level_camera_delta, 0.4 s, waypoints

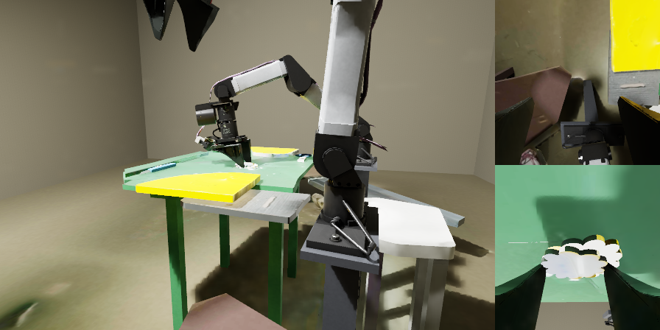R -13 184 964, 15 99 -6, 38 0 93, 59. L -120 -117 517, -45 87 19, 41 2 91, 87. Camera 199, 0 20 98, 100 0 0

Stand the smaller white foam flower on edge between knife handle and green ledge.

R463425500526503544495 L500500500
